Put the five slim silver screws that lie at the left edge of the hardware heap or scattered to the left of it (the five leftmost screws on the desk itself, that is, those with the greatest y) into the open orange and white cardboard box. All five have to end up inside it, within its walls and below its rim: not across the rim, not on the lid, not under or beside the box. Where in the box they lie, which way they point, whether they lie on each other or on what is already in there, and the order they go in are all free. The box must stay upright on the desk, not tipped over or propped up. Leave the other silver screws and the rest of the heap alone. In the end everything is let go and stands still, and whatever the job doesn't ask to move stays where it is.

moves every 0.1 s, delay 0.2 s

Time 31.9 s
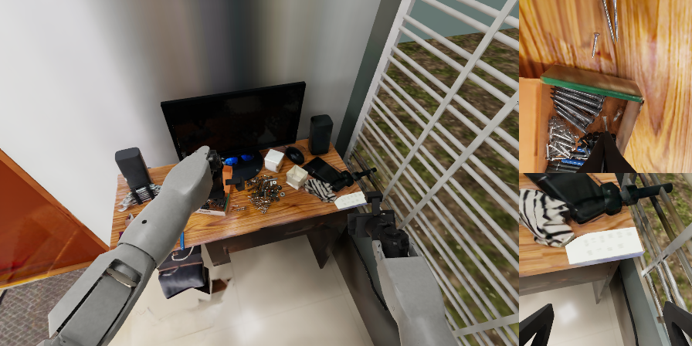C551 R586684359506563577599488503089e580650208 L464692376500600499513499401000e436626273 E500551

L545498507500496499518
L540499508500496500511
L524499505
L519507504500498500500e513497506
L517514503500496500500e515498505
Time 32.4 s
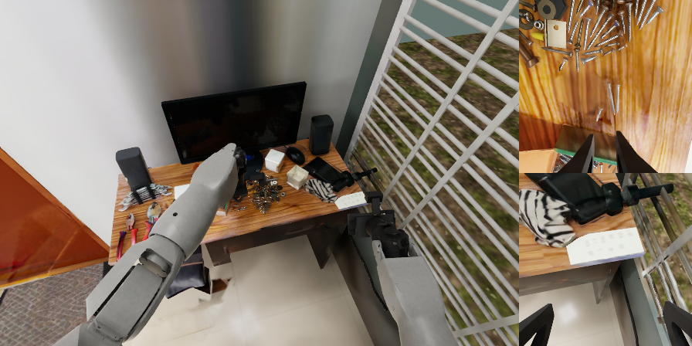C551 R587684359506563577599488503089e580650208 L483692378501600499519499402017e447626277 E500551

L514515502500496500500
L514511502500497500500
L516509501
L512506501
L504505501
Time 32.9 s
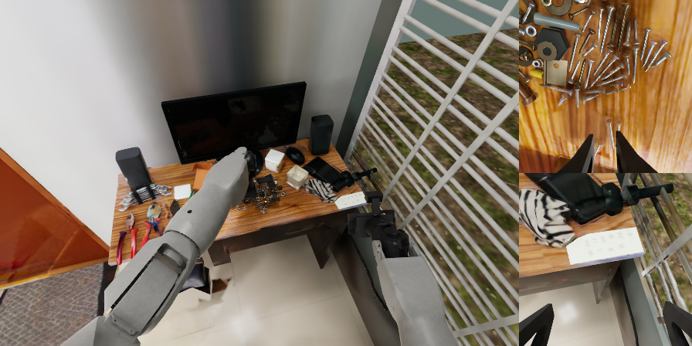C551 R586684359506563577599488503089e580650208 L489698379500600499524499403017e454625279 E500551

L500505501
L498507500
L498508499
L498508499
L499507499
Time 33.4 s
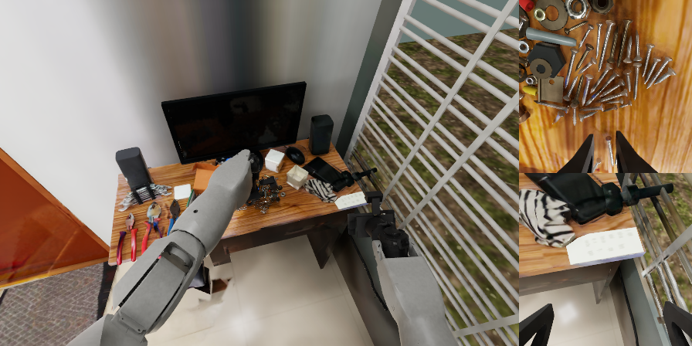C551 R586684359506563577599488503089e580650208 L490701380500600500524500403017e457625280 E500551

L501503499
L502501499
L503500500
L502500500
L502499500
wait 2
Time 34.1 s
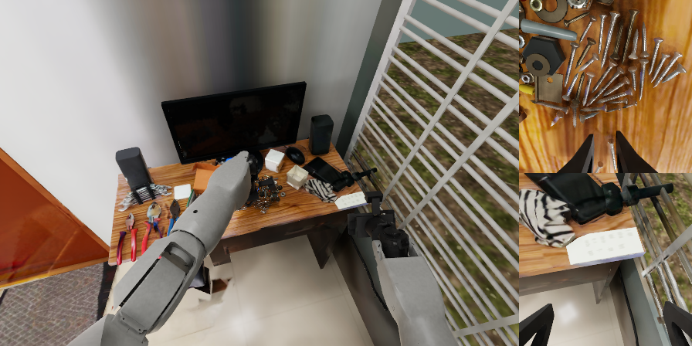C551 R587684359506563577599488503089e580650208 L490702380500600500524500403017e457625280 E500551

L501503499500499500500
L501505498
L502505498
L499505497
L497504498
L495502498
